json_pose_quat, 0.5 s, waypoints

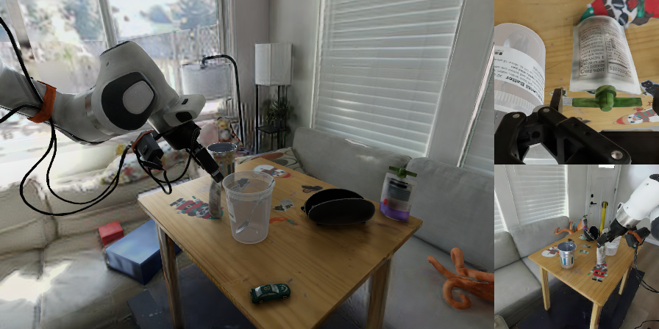R 516 73 119, 49 -14 -86, 27 96 0, 88. Camera 132 -453 413, 64 67 -39, 72 -70 -2
{"arm": {"position": [0.516, 0.073, 0.119], "rotation": [0.259, 0.132, 0.956, -0.035], "gripper": 0.088}}

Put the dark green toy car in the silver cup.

{"arm": {"position": [0.492, 0.004, 0.179], "rotation": [0.156, 0.162, 0.974, -0.026]}}
